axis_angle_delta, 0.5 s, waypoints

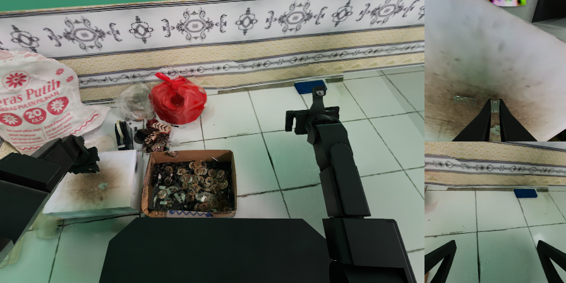R 611 -277 352, 85 -10 -52, -1 -99 17, 99. L 494 481 134, -7 -5 -100, 48 -88 1, 9. Base. Camera 218 25 835, 50 0 -86, 1 -100 1

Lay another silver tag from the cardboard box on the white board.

right position: 0.0 0.0 -0.1; rotation: 0.69 -0.73 0.01 0.2; gripper: 9.9
left rotation: -0.11 -0.38 -0.92 0.9; gripper: 2.2
base: 0.0 0.0 0.0
